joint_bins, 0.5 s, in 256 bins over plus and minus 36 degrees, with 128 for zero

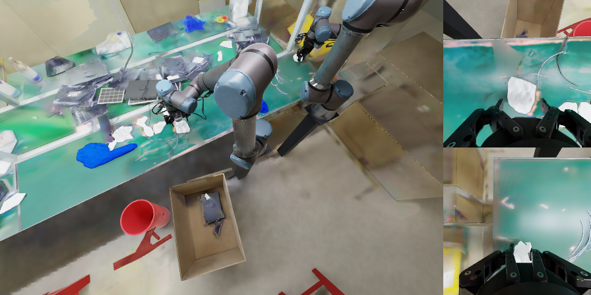R joints 55 -84 128 -134 -90 -34, 426 -401 834, 0 0 -100, 0 100 0, 35. L joints 119 -79 124 -134 -90 32, 334 611 828, 0 0 -100, 3 100 0, 88. Camera -263 629 1728, 34 -17 -93, -46 -89 0

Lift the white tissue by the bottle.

128 128 128 128 128 128 178 128 138 132 113 128 128 255
